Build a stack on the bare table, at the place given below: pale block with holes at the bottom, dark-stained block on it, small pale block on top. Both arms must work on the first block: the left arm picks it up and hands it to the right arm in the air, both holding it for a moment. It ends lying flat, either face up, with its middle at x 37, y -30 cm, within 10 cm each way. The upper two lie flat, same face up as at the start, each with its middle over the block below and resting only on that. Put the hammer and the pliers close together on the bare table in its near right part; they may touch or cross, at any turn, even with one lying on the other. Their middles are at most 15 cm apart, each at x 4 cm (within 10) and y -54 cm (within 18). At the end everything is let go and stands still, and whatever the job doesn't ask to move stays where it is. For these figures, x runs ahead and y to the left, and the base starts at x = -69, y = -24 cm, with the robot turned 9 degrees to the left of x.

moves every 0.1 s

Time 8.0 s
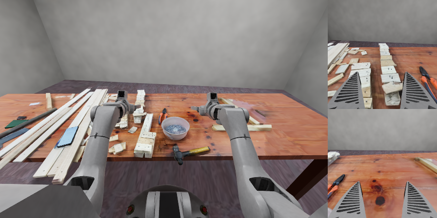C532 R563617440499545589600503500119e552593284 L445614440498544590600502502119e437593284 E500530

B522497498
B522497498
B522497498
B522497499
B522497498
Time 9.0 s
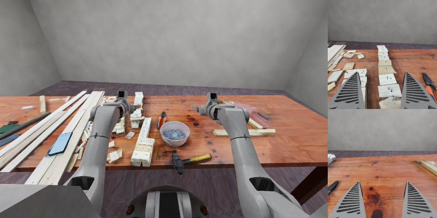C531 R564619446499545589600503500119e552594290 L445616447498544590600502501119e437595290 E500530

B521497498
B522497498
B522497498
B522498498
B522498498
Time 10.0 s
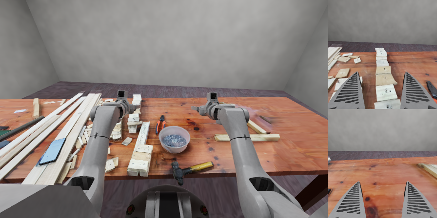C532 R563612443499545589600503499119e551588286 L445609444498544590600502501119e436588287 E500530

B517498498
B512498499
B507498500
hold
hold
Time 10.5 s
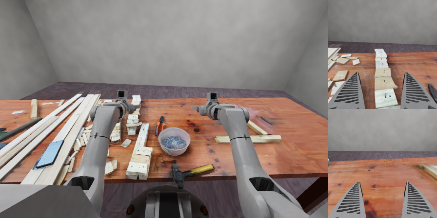C531 R563612443498545589600503501119e554588287 L445610442497544590600502503119e438589285 E500530

hold
hold
L498502490499504501460
L495505481498507501460
L489511467496513502460
L485514456495517503484
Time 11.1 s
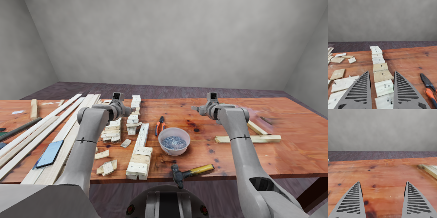C531 R563612443498545589600503501119e554588287 L444611433510547588599503488062e427588278 E500530

L478517443494521504493
L478520435493525505500
L475521432493526506500
L476521432493526506500
L477523432492526506500
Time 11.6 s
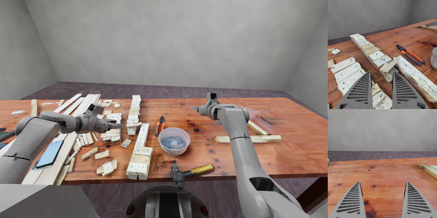C531 R563612443498545589600503501119e554588287 L435620401543558570583505445058e398575259 E500530

L477522432492526506500
L478520437493524505500
L481518442494522505500
L485517454495519504500
L487517463496516503500e486468506
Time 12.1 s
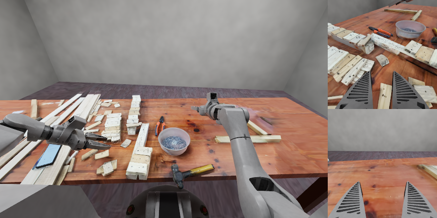C531 R563612443498545589600503501119e554588287 L427629373561567542555502417058e387559253 E500530

L492516478497510502500e489472509
L491513490498505502500
L497506497
Le498495502
Le498495501
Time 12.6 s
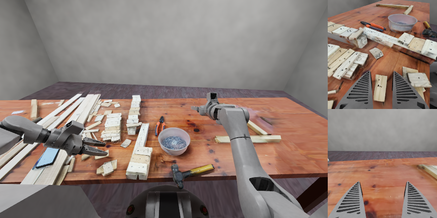C531 R563612443498545589600503501119e554588287 L425633369563569536549500413058e384552256 E500530

hold
hold
L502501499
L501501499
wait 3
L499507500
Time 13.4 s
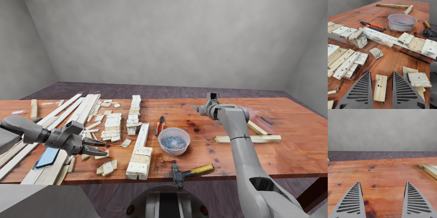C531 R563612443498545589600503501119e554588287 L425634368563569535549500413058e384552256 E500530

L499514499500501500500
L498512501
L498507502e497489506
L499504501e495484506
L495501502
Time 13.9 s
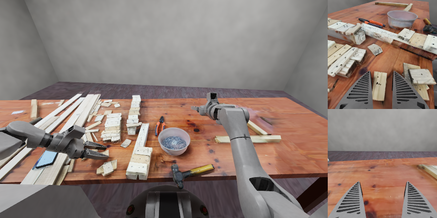C531 R563612443498545589600503501119e554588287 L425639368563569535548500412058e384550259 E500530

L497500502
L499499502
L499498502
L499498501
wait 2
R500500500500500500460 L500499501501500501460
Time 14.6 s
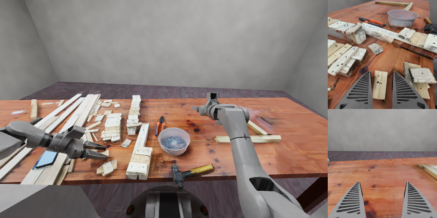C531 R563612443498545589600503501109e554588287 L425639368563569535548500412048e384549259 E500530

R500500500500500500460 L500499501501500501460
R500500500500500500460 L499500499500500500461
R500500500500500500477 L499500499500500500468
R500500500500500500486 L500500500500500500468
L500500500500500500468
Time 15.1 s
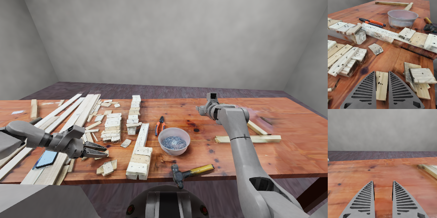C531 R563613443498546589600503501051e554588286 L425639368563569535548501412033e384549259 E500530

hold
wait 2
R497496495501498503500 L500490500499500498490
R494492490501497507500 L500480500499499496490
R490489482501495512500 L506465505498497491490
R485487476501493516500 L515458504496496487490e496484504
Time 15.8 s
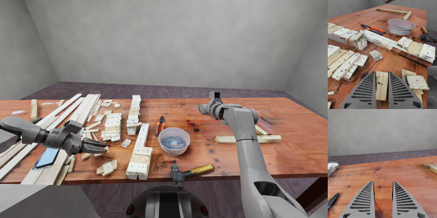C531 R560607439487542590599516507051e555590284 L427629369569564535550494414033e383548259 E500530

R481483469502490520500 L530452512494494481490e499490510
R478480465502489522500 L540454516492494477490
R478479464502489523500 L550454520491493473490
R476479464502489524500 L553455523491492472490
R477479464502489523500 L554456522491492472490
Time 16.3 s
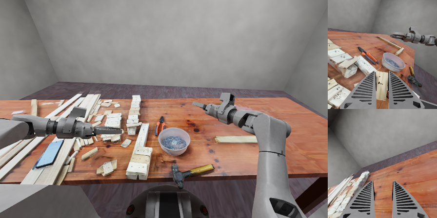C531 R549595423455526586581552527051e557593279 L449606378586534538550459424033e386552264 E500530

R477479464502488523500 L556456521492493471490e511523509
R477478464503488524500 L555456521492493471490e514527507
R477479464502489524500 L553459520491493473490
R477480464501489524500 L554456520491493472490
R477479464502488524500e505506484 L555456519492493471490
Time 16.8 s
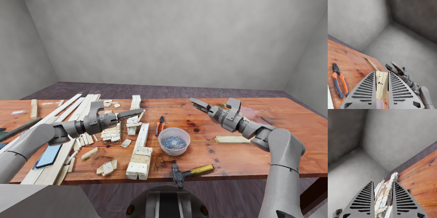C531 R536580405433496574544578544051e557594274 L476583390587496548531427438033e395568266 E500530

R478480464502489524500e506506482 L556457518492493471490
R483483466501490522500 L556458517491493471490
R478482470502490521500 L552462515492494474490
R474483473502491519500 L549466513494495477490
R470490483501495512500e491503484 L545478506496497486490
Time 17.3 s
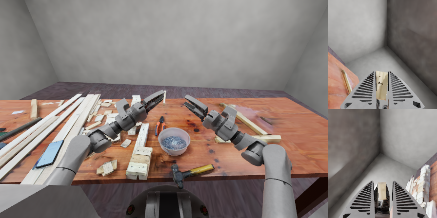C531 R524569390427467560505585552051e555596268 L502566398574468560503413451033e417588266 E500530

R469496493500498506500e492503483 L540488501498499493490e536518498
R479503499 L527494499500500496490e525511499
R487502500 L519498498
R494501500 L509499499
Re504502495 L503500500
